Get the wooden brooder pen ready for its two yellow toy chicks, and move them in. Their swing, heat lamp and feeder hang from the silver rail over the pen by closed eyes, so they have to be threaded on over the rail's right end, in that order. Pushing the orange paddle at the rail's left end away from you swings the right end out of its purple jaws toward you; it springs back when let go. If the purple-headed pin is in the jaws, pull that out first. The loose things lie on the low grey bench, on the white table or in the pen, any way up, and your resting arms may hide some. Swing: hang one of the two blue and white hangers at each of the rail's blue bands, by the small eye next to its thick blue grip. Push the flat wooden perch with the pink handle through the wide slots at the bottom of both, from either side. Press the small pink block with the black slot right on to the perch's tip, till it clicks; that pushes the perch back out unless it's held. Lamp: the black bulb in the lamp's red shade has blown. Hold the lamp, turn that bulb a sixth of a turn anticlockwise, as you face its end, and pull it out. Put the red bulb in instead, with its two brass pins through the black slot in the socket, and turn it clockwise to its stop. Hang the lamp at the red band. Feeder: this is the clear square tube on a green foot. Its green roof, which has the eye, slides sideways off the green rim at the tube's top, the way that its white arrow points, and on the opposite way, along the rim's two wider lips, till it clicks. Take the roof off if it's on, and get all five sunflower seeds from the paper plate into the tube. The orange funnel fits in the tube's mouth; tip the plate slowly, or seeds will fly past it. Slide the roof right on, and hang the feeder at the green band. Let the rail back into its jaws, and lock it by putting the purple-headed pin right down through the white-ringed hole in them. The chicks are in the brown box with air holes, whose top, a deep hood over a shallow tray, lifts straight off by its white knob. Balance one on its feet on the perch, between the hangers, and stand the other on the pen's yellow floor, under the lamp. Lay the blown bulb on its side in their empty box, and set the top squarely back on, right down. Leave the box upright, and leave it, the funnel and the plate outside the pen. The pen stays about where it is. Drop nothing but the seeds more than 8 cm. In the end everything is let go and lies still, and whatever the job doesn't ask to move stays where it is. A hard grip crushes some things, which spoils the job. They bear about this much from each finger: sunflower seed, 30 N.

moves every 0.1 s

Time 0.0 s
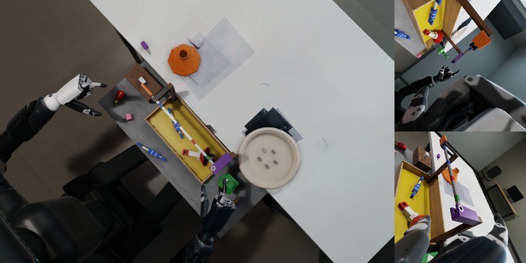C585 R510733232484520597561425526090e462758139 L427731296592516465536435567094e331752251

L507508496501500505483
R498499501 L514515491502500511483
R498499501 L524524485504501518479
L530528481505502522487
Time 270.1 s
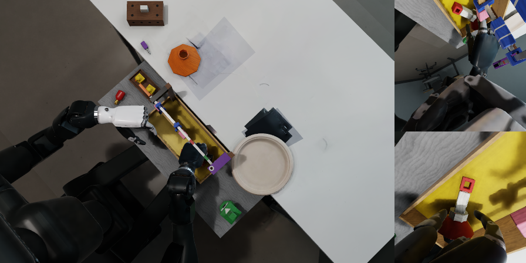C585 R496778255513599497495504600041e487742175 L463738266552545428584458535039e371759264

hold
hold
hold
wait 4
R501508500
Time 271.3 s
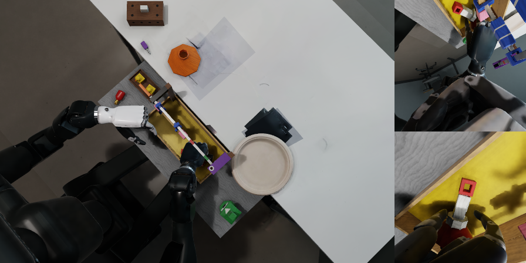C585 R497783256514599496495504600041e486743175 L463738266552545428584458535039e371759264

R500507499
R500505499501500500486
R500504498501500500486
R499504498500500501495
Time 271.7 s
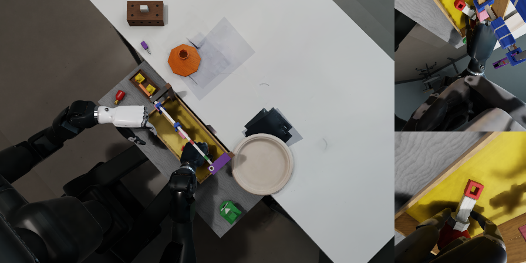C585 R497783256515599498494503600027e486743174 L463738266552545428584458535039e371759264

R499504498
R499504498
R500504497
R499503498499501501476
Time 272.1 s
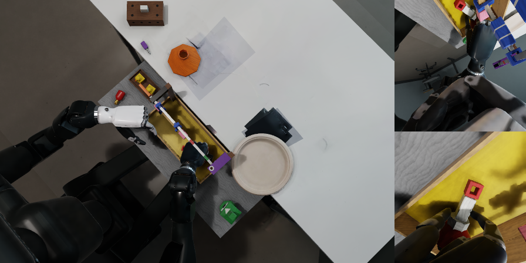C585 R497783256515599498494503600027e485743174 L463738266552545428584458535039e371759264

R499503498499500501476
R499503498499500500478
R499503498499501500478
R499503498500500500478
R499503498
R499503498
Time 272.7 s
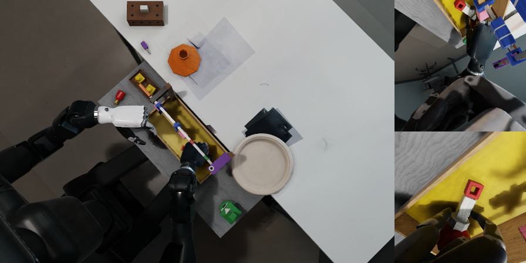C585 R497783256515599499494502600026e485743174 L463738266552545428584458535039e371759264

R499503498
R499503498
R499503498
R499503498
R499502498
R499503498
R499503498
R499503498
R499502498
R499502498
R499502499
R500490498
R500478498499501501490
R501473500500501500485
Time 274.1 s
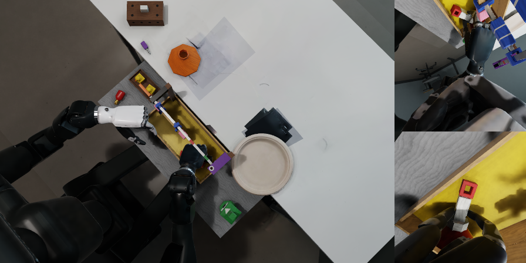C585 R496782254513599494495506600017e486743174 L463738266552545428584458535039e371759264

R503471505503501498487
R503479506503500499487
R502487506502500499487
R503492504
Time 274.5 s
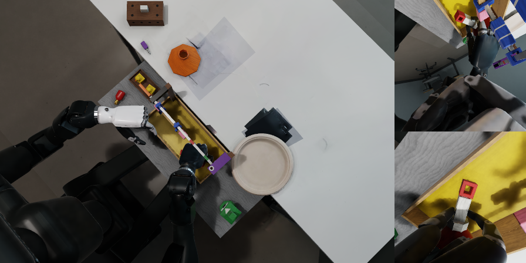C585 R496777254513599495495505600017e487741174 L463738266552545428584458535039e371759264

R502492504
R502492504
R502493504
R501494503
R501496502
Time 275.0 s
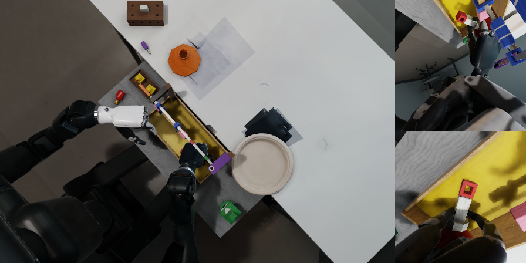C585 R496776255514599496495505600017e488741175 L463738266552545428584458535039e371759264

R501498501
hold
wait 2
R489497500504499506490
R479494500507498513490
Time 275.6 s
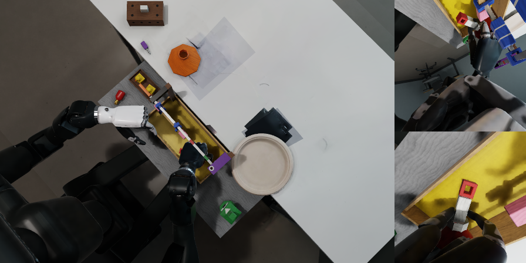C585 R494774256509600500494500600017e487742174 L463738266552545428584458535039e371759264

R466492498510497520490
R459492495511496524490
R458493495511496523490
R461495495510497522490
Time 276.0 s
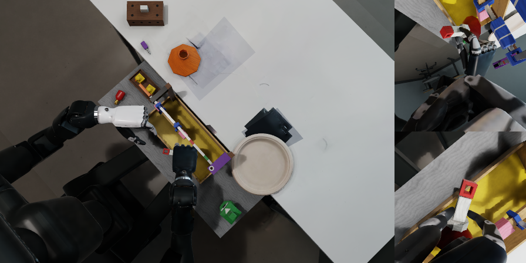C585 R480769255478596516493482598017e483746169 L463738266552545428584458535039e371759264

R463496496509497521490
R465496496508497519490
R460493496510497523490e481515486
R454491496512496527490e476517484
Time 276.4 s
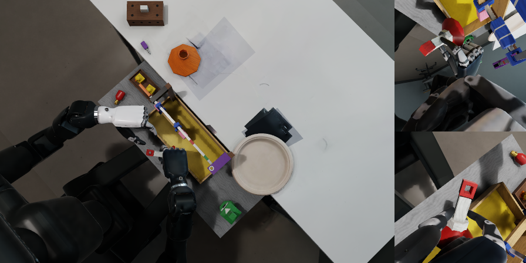C585 R466765255450582527496467594017e477752164 L463738266552545428584458535039e371759264

R459488493513497530490
R466484492514499533490
R483479490513501534490
R495475488512502534490
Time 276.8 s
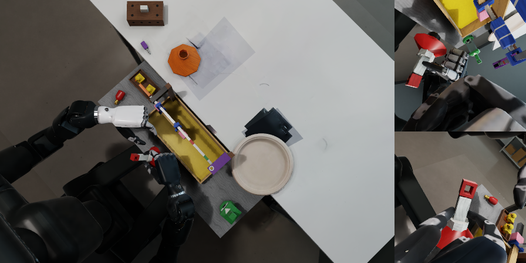C585 R456756252420545539514451586017e468757158 L463738266552545428584458535039e371759264

R505476488509503529490e490505486
R507478489508502525490e493503489
R512475487509503527490
R515471487510504530490
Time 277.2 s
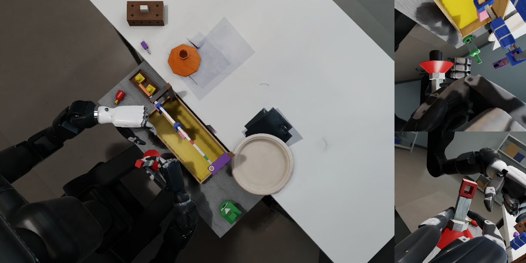C585 R460743247411505546537449578017e464759155 L463738266552545428584458535039e371759264

R514468486511504532490
R512464487512504534490
R513466486512504534490 L504500495496499500500
R514468486512504534490e457510508 L507501491493498499500
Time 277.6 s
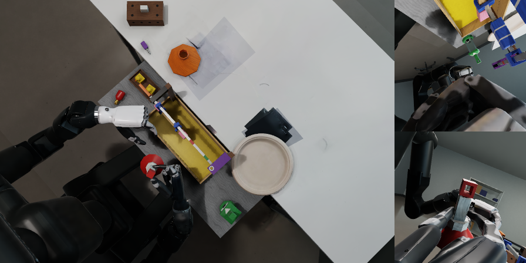C585 R467729242423458548563460567017e454762154 L464737265553543427583459537039e372760262

R522477483512505534490e455508509 L512499485488497497500
R524483480513505536490 L515498481485497497500
R532497477511506536490 L517498477482496496505
R541506474510508535490 L519497475480495496505e521507448
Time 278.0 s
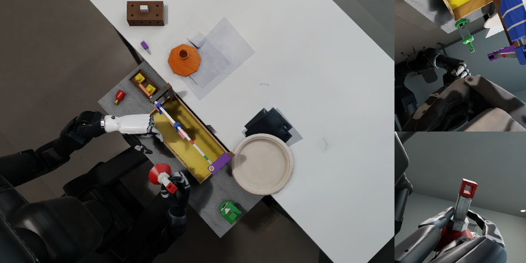C585 R480722233456420541581484556017e440764156 L469736258559525423579463548040e377762251

R545510472510508535490 L520498472478495496505e522504442
R544509472511508534490 L521496472476495495505
R538508476509507530490 L519497473476495496505
R532505479509506526490 L518497472477496497500
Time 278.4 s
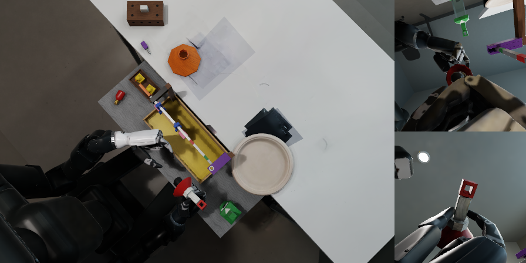C585 R498725222500405532587516547017e432764157 L477734248565498424574475563041e384762231

R521504485506504518490 L515497476480496497500
R508502494503502509490e497500495 L508498486488498498500e499498485
R506502495502501507490e501500492 L507499488489498499500e496499492
R505501495501501504490e501500494 L504503493494499501500e494501500
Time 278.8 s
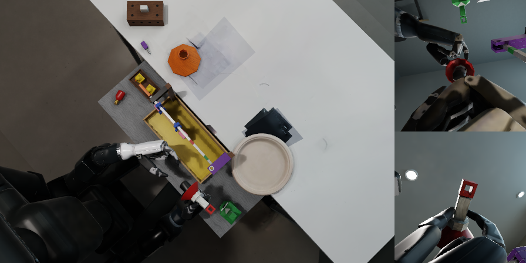C585 R503725220514405527585526547017e430764157 L481733243567483428570484569041e385761223

R503501495 L504502491494500500500
R501501498e501500497 L503500495497500500500e496501502
R501501498 L504500494495499499500
R501501498 L504499491494499499500
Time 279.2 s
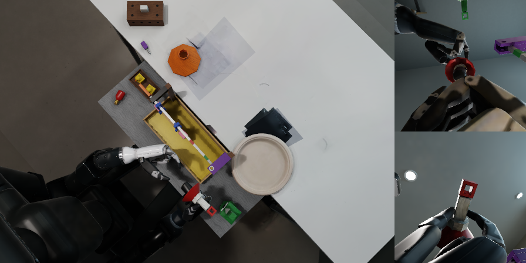C585 R503725219515405527585526546017e430764156 L482733240568478430570488571041e384761222

Re502500496 L503501494495499500500e496501500
L503499493495499499500e496501501
Re503500497 L502502495e495502505
L504501493494500500500
